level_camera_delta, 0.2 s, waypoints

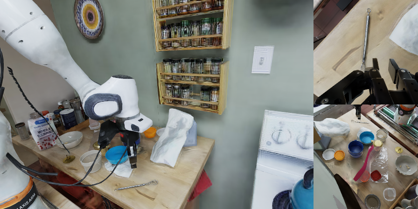R -130 455 544, -3 100 -1, -21 1 98, 22. Camera 546, -3 37 93, 100 8 0

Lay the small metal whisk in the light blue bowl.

R508516485501507498501
